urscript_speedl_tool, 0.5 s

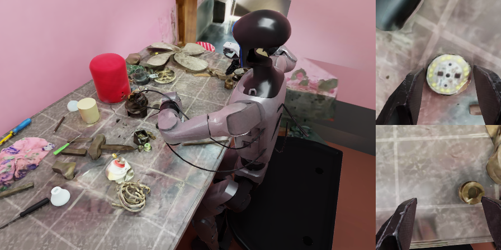R 191 637 1025, -45 87 22, 44 0 90, 60. L -48 751 722, 0 97 23, 100 -1 6, 43. Camera 769, 0 69 72, 100 0 0

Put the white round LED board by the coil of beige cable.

speedl(in_tool([0.000, 0.000, 0.000, 0.00, 0.00, 0.00]), a=5) # right
rq_move(66) # right
speedl(in_tool([-0.044, -0.015, -0.179, 0.02, 0.28, 0.00]), a=5) # left
rq_move(255) # left
